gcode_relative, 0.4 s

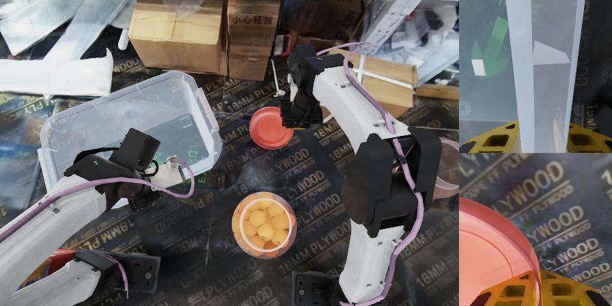R 420 -153 187, -6 -2 -100, 8 -100 1, 2. L 206 211 209, 7 2 -100, -87 -48 -7, 22. Camera 142 0 844, 26 3 -96, 10 -100 0

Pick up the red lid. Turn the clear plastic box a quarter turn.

T1 G91 G1 X-34.3 Y-5.7 Z29.0 A0.1 B-0.1 C-1.2 S0.0
T2 G91 G1 X7.6 Y-4.9 Z-0.1 A-0.2 B0.2 C7.9 S0.0
